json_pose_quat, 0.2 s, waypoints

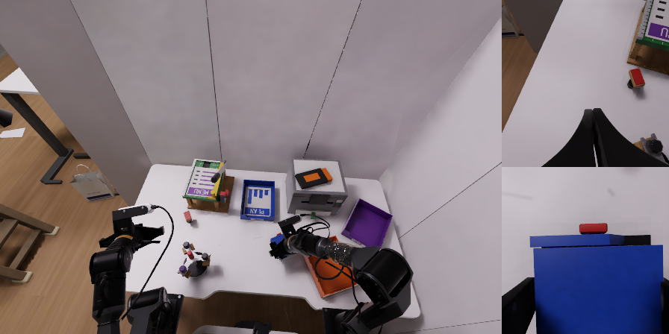R 248 -108 51, 29 15 -95, 47 -88 0, 81. L 180 361 281, 67 22 -71, 31 -95 -1, 0. Camera -99 12 972, 62 4 -79, 8 -100 2
{"right": {"position": [0.248, -0.108, 0.051], "rotation": [0.038, -0.956, -0.242, -0.159], "gripper": 0.081}, "left": {"position": [0.180, 0.361, 0.281], "rotation": [0.064, -0.915, -0.142, -0.374], "gripper": 0.000}}

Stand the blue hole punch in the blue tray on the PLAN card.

{"right": {"position": [0.249, -0.105, 0.083], "rotation": [0.045, -0.954, -0.244, -0.168], "gripper": 0.040}, "left": {"rotation": [0.064, -0.914, -0.142, -0.374]}}
